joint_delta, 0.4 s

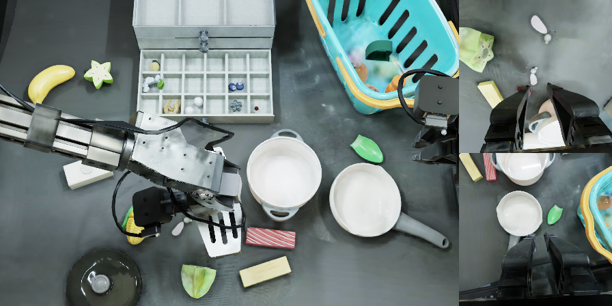R joints -6 -51 59 -2 54 4, 23 -273 147, 7 45 -89, 99 -16 0, 11. L joints -6 26 1 3 58 161, -44 -8 38, 3 -8 -100, 98 18 2, 23. Camera -254 -2 850, 36 -1 -93, 0 -100 1

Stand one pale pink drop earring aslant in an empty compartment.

R500500500500500500499 L496500494496500505501
